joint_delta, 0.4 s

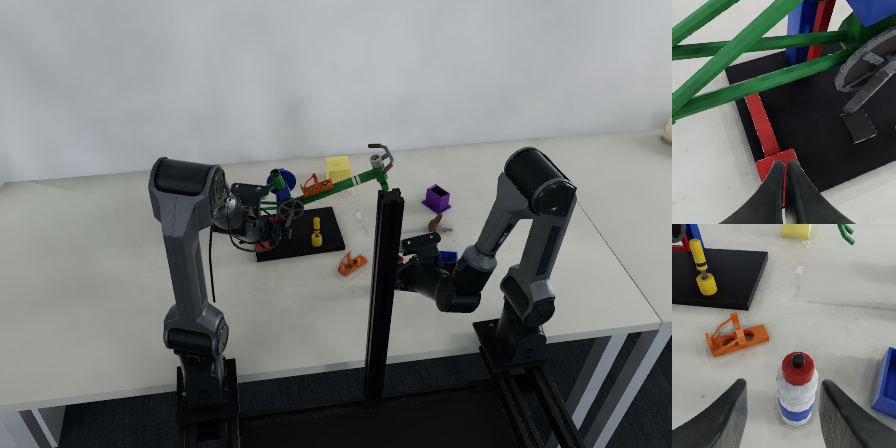R joints 97 92 -14 93 -60 -15, 173 -111 98, 85 19 -50, 19 -98 -5, 39. L joints -22 94 -32 0 -11 -1, 339 171 82, 63 -22 -74, -33 -94 0, 0. Camera -688 184 1000, 74 -13 -66, -16 -99 2

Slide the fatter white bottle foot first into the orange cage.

R523530509515496524501
